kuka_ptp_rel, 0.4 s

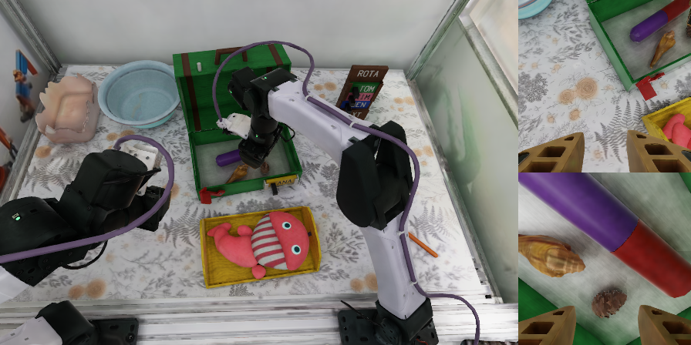R joints 33 133 117 -70 0 -26, 392 -46 66, 5 4 -100, 86 -52 2, 40. L joints -40 57 49 -44 -16 -19, 237 163 182, 61 -18 -77, -27 -96 1, 27. Camera -5 1 702, 48 -7 -88, -4 -100 6

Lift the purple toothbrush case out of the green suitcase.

R: PTP_REL {A1 1.39, A2 0.89, A3 1.27, A4 2.53, A5 -1.17, A6 -13.74}
R: GRIP(41.0)
L: GRIP(27.6)
